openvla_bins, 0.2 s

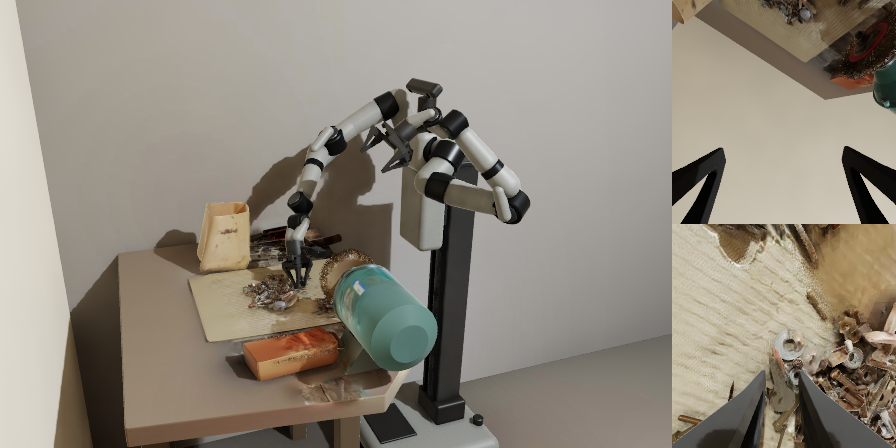R -110 184 1801, 12 99 -4, -64 5 -76, 25. L 104 -177 1611, -75 66 -3, 59 64 -49, 89. Camera 806, 0 -94 -34

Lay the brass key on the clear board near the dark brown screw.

129 128 127 128 128 128 0 128 128 128 128 128 128 253
